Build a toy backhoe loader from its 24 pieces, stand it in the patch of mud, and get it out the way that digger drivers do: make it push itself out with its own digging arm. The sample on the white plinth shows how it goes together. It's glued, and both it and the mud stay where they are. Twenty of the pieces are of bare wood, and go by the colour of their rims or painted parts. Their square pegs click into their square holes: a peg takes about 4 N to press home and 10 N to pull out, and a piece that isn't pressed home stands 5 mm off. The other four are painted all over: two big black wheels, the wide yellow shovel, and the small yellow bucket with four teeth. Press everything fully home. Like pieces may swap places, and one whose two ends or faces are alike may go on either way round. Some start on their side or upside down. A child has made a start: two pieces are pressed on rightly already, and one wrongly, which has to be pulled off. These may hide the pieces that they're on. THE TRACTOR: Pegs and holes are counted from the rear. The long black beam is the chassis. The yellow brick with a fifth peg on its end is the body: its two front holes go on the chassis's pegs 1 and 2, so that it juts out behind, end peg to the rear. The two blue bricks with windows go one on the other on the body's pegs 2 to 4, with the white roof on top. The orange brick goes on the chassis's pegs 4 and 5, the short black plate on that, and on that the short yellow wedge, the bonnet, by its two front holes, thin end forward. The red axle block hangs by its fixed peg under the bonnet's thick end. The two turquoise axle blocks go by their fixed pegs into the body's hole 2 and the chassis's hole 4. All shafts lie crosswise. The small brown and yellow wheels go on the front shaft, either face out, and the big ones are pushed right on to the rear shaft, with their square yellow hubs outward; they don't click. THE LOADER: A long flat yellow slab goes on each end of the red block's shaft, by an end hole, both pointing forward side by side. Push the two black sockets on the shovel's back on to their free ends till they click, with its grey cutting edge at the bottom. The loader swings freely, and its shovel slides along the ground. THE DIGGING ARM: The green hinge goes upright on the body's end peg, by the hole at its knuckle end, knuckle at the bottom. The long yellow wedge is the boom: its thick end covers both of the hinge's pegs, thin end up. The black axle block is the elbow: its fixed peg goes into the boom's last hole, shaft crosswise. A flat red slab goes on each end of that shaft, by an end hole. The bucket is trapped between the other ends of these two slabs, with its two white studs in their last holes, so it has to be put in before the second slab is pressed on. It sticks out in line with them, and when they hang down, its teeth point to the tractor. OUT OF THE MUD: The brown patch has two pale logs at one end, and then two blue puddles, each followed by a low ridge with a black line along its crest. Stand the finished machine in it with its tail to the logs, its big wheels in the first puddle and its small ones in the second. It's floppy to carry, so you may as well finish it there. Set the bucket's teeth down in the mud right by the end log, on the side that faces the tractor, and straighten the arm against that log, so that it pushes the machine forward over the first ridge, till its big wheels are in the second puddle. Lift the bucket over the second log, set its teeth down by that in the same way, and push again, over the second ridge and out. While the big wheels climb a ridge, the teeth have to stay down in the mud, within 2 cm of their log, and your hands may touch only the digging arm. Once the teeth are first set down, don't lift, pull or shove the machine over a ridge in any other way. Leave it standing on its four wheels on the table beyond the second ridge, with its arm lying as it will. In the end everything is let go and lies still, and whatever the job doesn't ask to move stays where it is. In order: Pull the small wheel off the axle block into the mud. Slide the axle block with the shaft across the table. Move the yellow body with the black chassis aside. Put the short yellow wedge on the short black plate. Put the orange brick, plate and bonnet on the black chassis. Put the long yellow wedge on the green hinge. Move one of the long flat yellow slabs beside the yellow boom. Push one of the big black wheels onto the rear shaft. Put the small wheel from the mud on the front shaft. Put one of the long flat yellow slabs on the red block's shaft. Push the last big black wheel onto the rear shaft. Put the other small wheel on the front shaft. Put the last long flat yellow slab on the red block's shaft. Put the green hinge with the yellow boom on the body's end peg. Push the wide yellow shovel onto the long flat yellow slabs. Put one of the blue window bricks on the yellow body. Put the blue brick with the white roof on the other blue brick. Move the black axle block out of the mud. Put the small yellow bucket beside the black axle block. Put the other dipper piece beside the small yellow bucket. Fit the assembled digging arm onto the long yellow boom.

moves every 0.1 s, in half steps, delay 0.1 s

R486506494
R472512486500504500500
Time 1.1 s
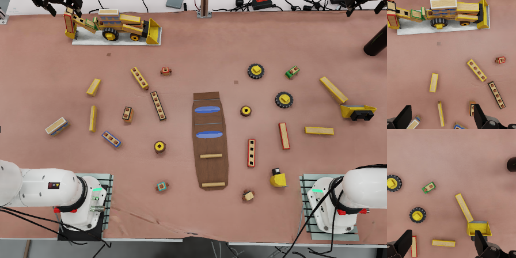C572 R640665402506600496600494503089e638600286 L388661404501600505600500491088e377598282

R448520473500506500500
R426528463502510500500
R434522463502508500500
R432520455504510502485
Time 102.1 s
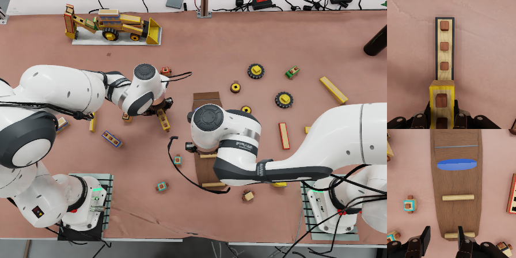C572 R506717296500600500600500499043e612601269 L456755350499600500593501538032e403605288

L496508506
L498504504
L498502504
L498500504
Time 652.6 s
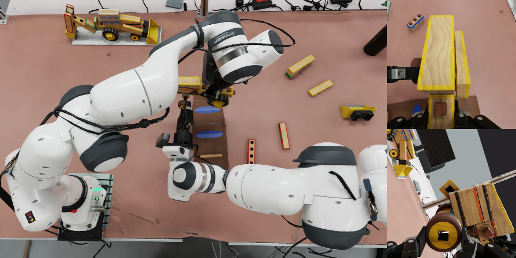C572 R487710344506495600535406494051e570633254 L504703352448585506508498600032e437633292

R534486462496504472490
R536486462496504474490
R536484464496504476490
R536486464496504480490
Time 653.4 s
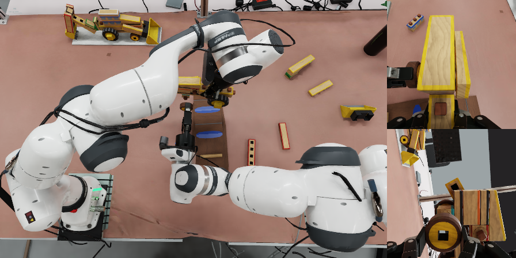C572 R489710341506496600513401495051e571631253 L504703352448585506508498600032e437633292

R526486470
R526486472
R526486472
R522488474
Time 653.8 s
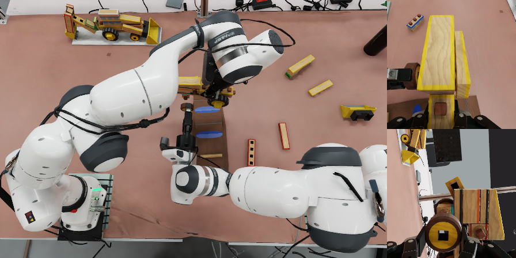C572 R490710340506495600511401495051e572631253 L504703352448585506508498600032e437633292

R518494482
R514498492
R508504500
R504506504
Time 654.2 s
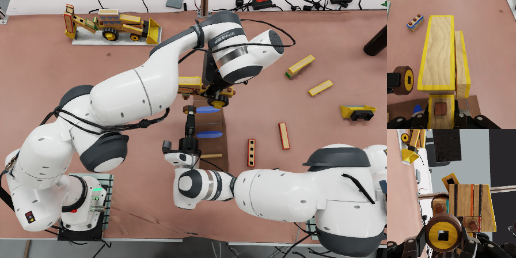C572 R493708337506496600511401495051e574628251 L504703352448585506508498600032e437633292

R498506504
R496504504
R496504504
R496504504
R496504504
R496504504
R494504504
R494504502
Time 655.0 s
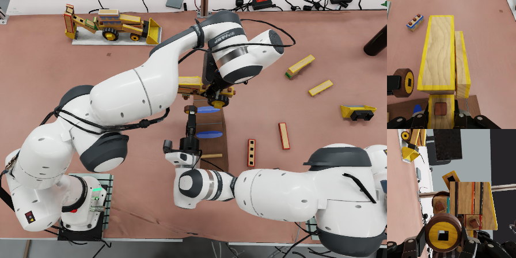C572 R494708337507496600511401496051e574628252 L505703352449586506508498600032e437633292

R494504502
R494502500
R496502500
hold
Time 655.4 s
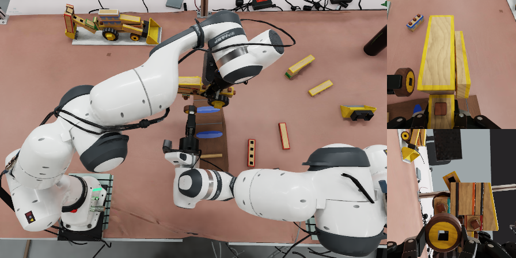C572 R493708338507496600511401495051e574628252 L505703352449586506508498600032e437633292

hold
hold
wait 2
R500500502500500504490
R498500502500500506490
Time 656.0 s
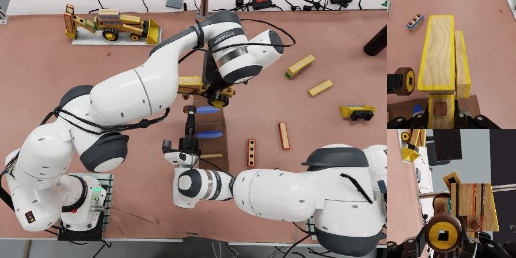C572 R493709338507496600511401495051e573628252 L505703352449586506508498600032e437633292

R496500506500500514490
R494502508502500518490
R492502510502500522490
R490504512502500524490
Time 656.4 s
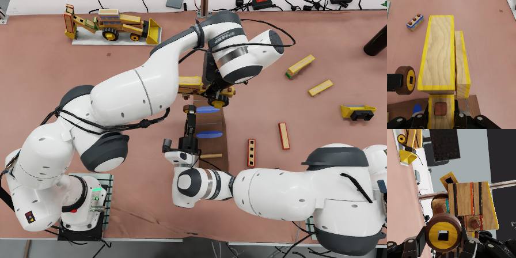C572 R493708338507496600517402495051e573628252 L505703352449586506508498600032e437633292

R488506512502500526490
R488506512502500526490
R488508512502498524490
R486508512500498524490
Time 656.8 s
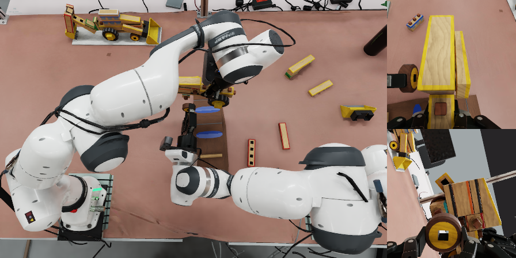C572 R492708340508496600530405493051e572630252 L505703352449586506508498600032e437633292

R486508512500498524490
R486506512500498526490
R486506512500498526490
R486508512500498526490
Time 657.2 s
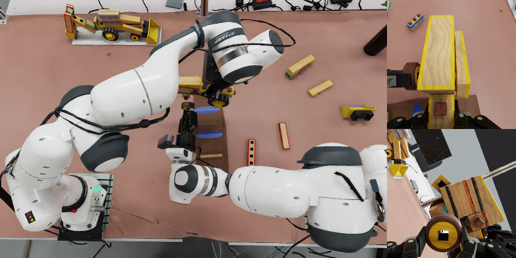C572 R491709341508495600542410492051e571631253 L505703352449586506508498600032e437633292

R486508512500498524490
R486508512500498524490
R486508512500498520490
R488508514500498518490
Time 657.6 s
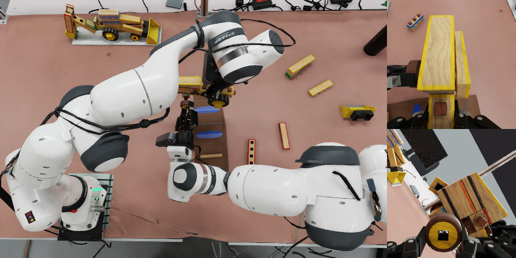C572 R490709343509496600555417491051e571632253 L505703352449586506508498600032e437633292

R490506516500498512490
R492506516500498508490
R492506514
R492504512
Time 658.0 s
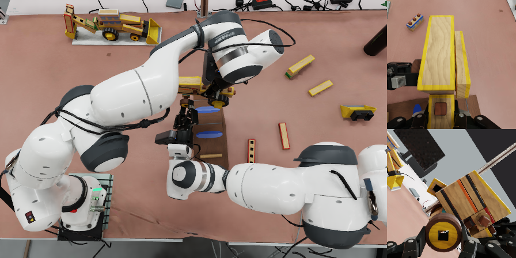C572 R489709345509495599560421491051e570633254 L505703352449586506508498600032e437633292

R492504508
R492504506
R492504504
R492504502
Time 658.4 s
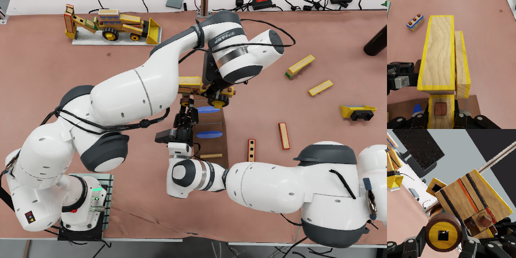C572 R489709346510496599561421491051e570633254 L505703352449586506508498600032e437633292

R492502502
R494500502
R496498500
R496498500
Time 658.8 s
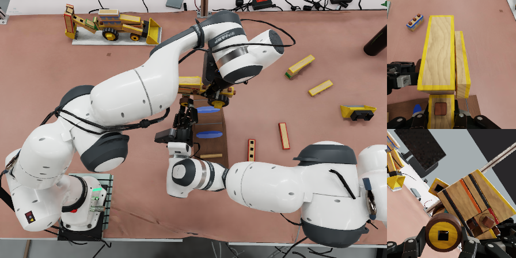C572 R489710346509496600561421492051e570633254 L505703352449586506508498600032e437633292

R496498500
R496498500
hold
hold
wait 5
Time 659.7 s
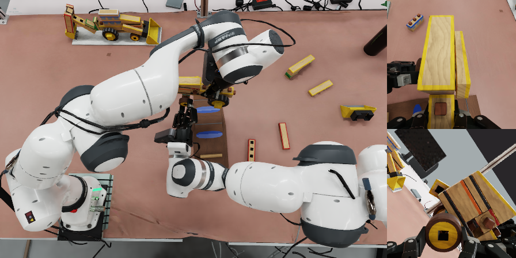C572 R488710346508496600561421492051e570633254 L505703352449586506508498600032e437633292

hold
R502500500
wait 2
R502500502
hold
R502500504
R502500504
R502500504
R502500504
R502500506
R504500506
R504500506
R504500508
R504500508
R504500510
R504500510
R504500510
R506500510
R504500510
R504500510
R506500510
R506500508 L502500496
R506502508 L502500496
R506502508 L502502494
R504502500 L500502494
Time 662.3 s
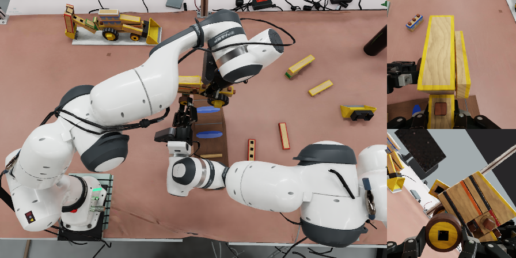C572 R488709347508495600561421492051e570633255 L504703353449586506509498600032e437633292

R504502492 L500502494
R504502478498500494490 L500502494
R504502464498502490490 L500502494
R504500464498502490490 L500502496
R506498464498502482490
R510494466498502476490 L496502504
R514492466496502472490 L494502508
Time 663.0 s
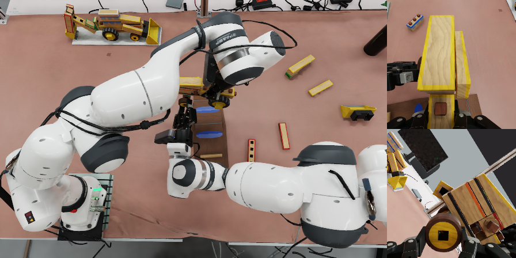C572 R488710346507496600558419492051e570633254 L505703351449585507510498600032e437633292

R516490464496504470490 L494500508
R518488464496504470490 L496500508
R520486462496504470490 L498500506
R522484462496504470490
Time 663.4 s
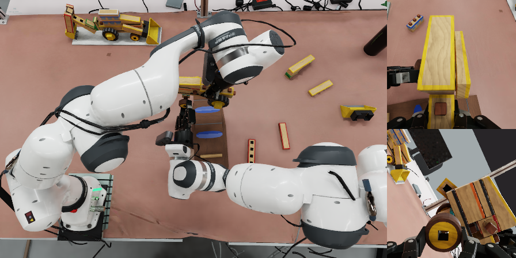C572 R488711345507496600546411493051e570633254 L505703352448585506509498600032e437633292

R522482460496504468490
R524482460496504468490
R524482460496502468490
R524484462496502470490
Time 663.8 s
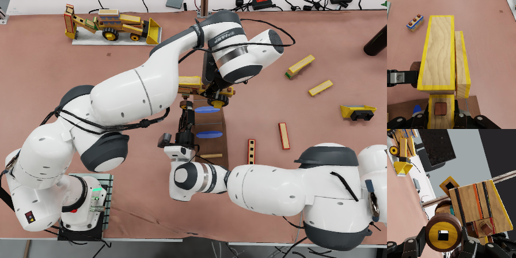C572 R489711343506496600533406494051e570632253 L504703352448585506508498600032e437633292

R524482462496502470490
R520482464498502472490
R518480464498502474490
R516482466498502478490
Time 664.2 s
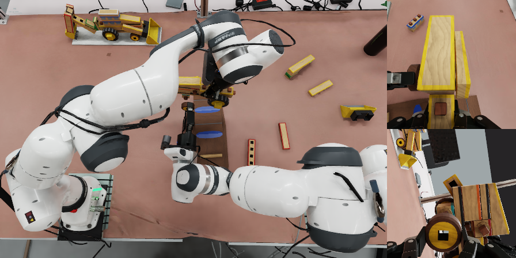C572 R491711342506496600520402495051e571631253 L504703352448585506508498600032e437633292

R516482468498502482490
R514482470498502488490
R514482472500502492490
R512482472500502494490
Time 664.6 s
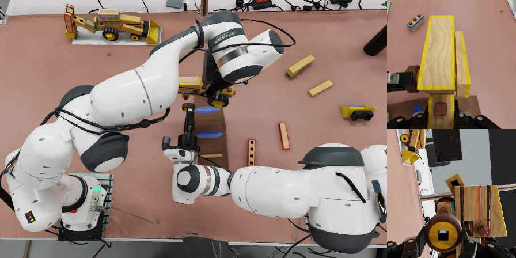C572 R491710341506496600514401495051e572630252 L504703352448585506508498600032e437633292

R512484472500502494490
R510486476
R508490484
R508496494
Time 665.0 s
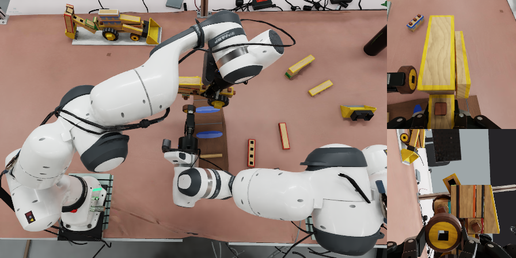C572 R492708338506495600512401495051e573629252 L504703352448585506508498600032e437633292

R506502500
R504506504
R502506504
R500506502
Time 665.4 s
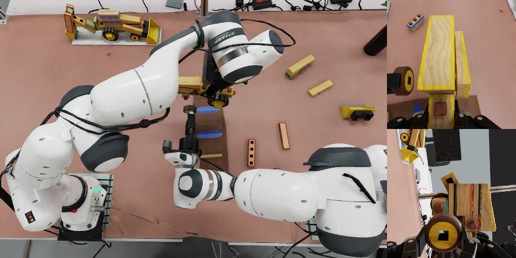C572 R493708337506496600511401495051e574628252 L505703352448585506508498600032e437633292

R500506502
R500506502
R498504502
R498504504
R496502504
R496502502
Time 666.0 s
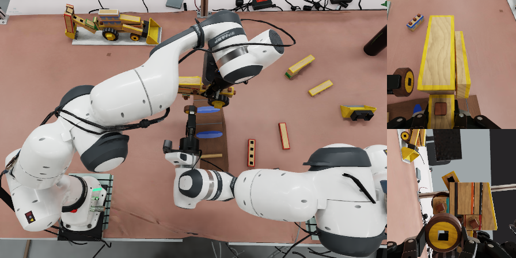C572 R493708337506496600511401495051e574628252 L505703352449586506508498600032e437633292

R496502502
R494502500
R494502500
R496504500
R496504500
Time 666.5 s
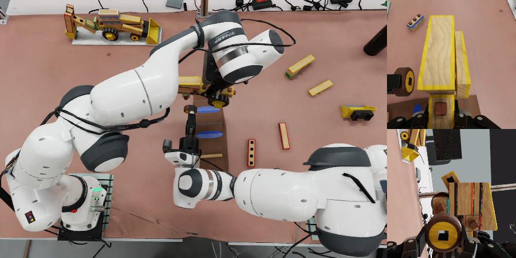C572 R493708338507496600511401495051e574628252 L505703352449586506508498600032e437633292

hold
hold
hold
hold
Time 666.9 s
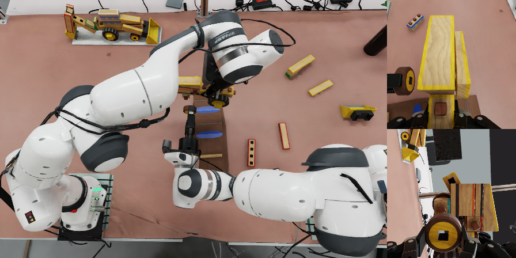C572 R493709338507496600511401495051e573628252 L505703352449586506508498600032e437633292

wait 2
R500498502500500504490
R500500504500500506490
R498500506500500514490
R496502508502500522490
R494506510502500526490
R492508510502500528490
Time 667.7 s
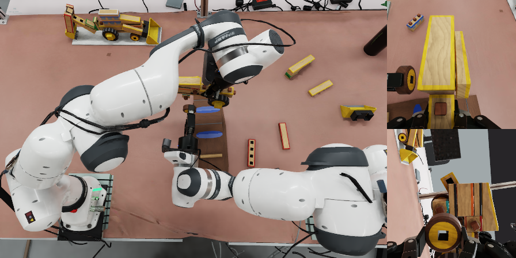C572 R492708338507496600516401495052e573629252 L505703352449586506508498600032e437633292

R490510512502498530490
R488510512504498530490
R488512512504498530490
R488512512502498530490
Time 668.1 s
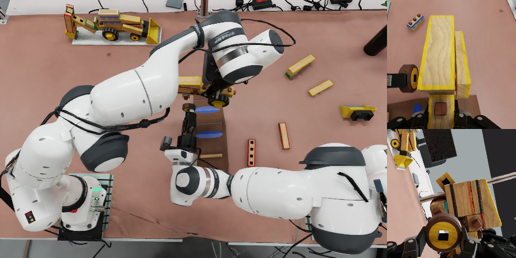C572 R492708340508496600527404494052e572630252 L505703352449586506508498600032e437633292

R486512512502498530490
R486512512502498530490
R486512514502498530490
R486512514502498530490
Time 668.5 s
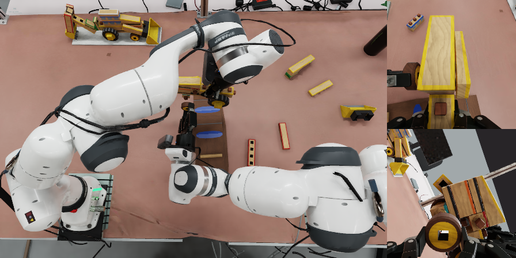C572 R491709341509495599541409492052e571631253 L505703352449586506508498600032e437633292

R488512514502498530490
R488512512502498530490
R488510512500498526490
R490510514500496522490
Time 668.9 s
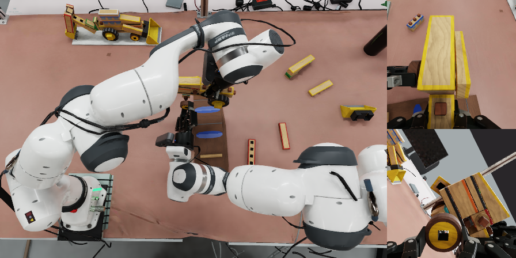C572 R489710343510495599553415491052e570633253 L505703352449586506508498600032e437633292

R492508516500496518490
R494508516500498512490
R494506514500498508490
R494506512500496506490
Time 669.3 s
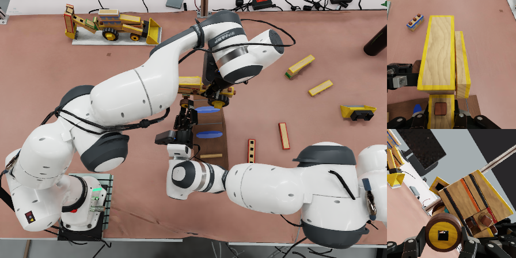C572 R489710345510496599558419491052e570633254 L505703352449586506508498600032e437633292

R494506508500496506490
R494506506500496506490
R494506504500496506490
R492506504500496506490
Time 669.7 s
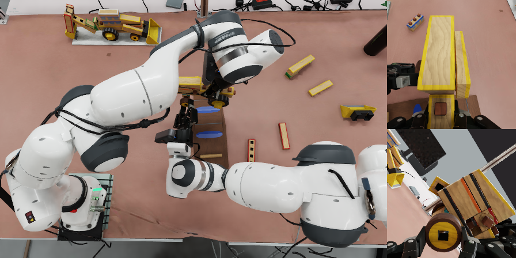C572 R489710346510496599558419491052e570633254 L505703352449586506508498600032e437633292

R494506502500496504490
R494504502
R494504502
R496502502
R496500502
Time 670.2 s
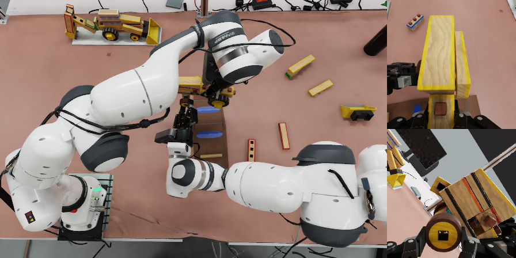C572 R489711346510497599560420492052e569634255 L505703352449586506508498600032e437633292

R496498500
R496496500
R496496500
R496496500
R496496500
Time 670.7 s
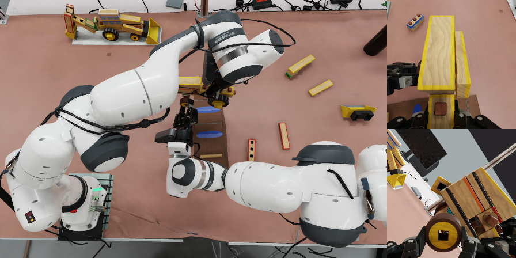C572 R489711346509497600560421492052e569634255 L505703352449586506508498600032e437633292

R498496500
hold
hold
hold
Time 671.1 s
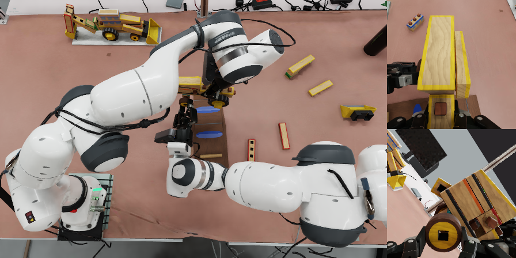C572 R488711347509496600560420492052e569634255 L505703352449586506508498600032e437633292

hold
R500500498
R498498496
R498498498
hold
R500498500
R500498502
hold
R500498502
R500500504
hold
R500500504
R500500504
R500500506
R500500506
R500500506
R502500508
R502500508
R502500508
R502500508 L500500496
R502500508 L500500496
R502500508 L500500496
R502500506 L500500496
R502502506 L500500494
R502502506 L500500494
R502500504 L498500494
R502502504 L498500494
R500502496 L498500494
R500502490 L498500492
R500502474500500496490 L498500492
R500502460500500490490 L498500494
R502500462500502490490 L498500494
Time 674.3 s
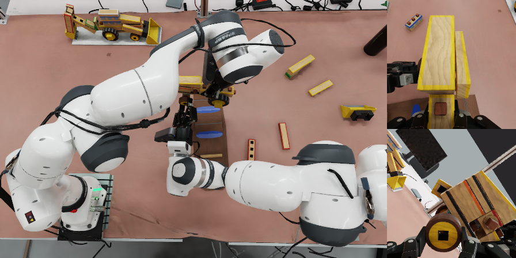C572 R488710348508496600560420492052e569634255 L505703353449586507509497600032e437633292

R506498462500502484490 L496500498
R510494464500502478490 L494500504
R514492462500502472490 L494502506
R518490462498502470490 L496502506
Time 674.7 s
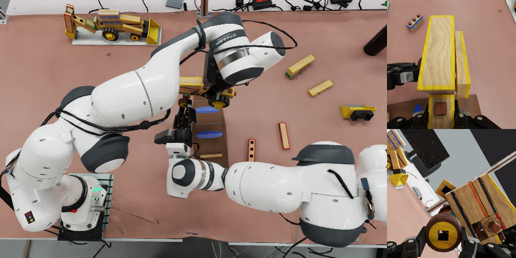C572 R488711346507497600555416493052e569634254 L505703352448585507510498600032e437633292

R518488460498502470490 L496502504
R520486460498502470490
R522484460498502470490
R524482460498502470490
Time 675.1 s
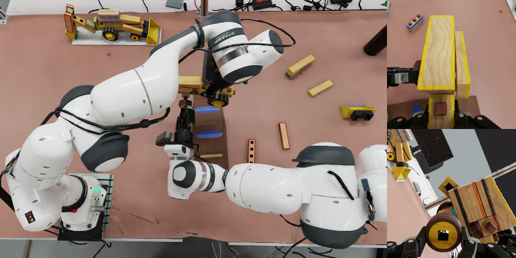C572 R488711345507496600544411493052e569634254 L504703352448585506509498600032e437633292

R524482460498502468490
R524480460498502468490
R524480460496502468490
R524480460496502470490
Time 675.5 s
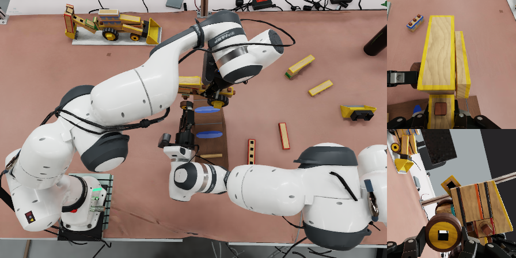C572 R490711343507496600529405494052e570632253 L504704352448585506508498600032e437633292

R524482462496502472490
R524482462498500476490
R522484464498500480490
R520484466500500484490
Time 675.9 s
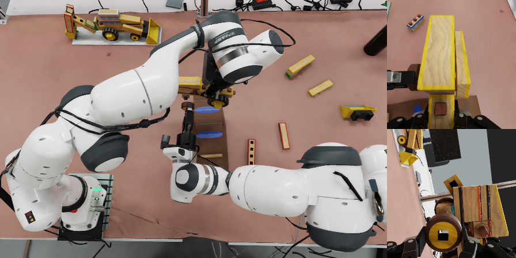C572 R491710342507496600518402495052e571631253 L504704352448585506508498600032e437633292

R516484468500500488490
R514482470500500490490
R512482470500500492490
R512482470
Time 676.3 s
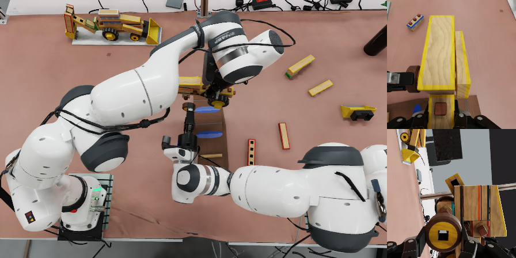C572 R492711342507496600514401496052e572630253 L505704352448585506508498600032e437633292

R510486474
R508490482
R506496492
R504502500
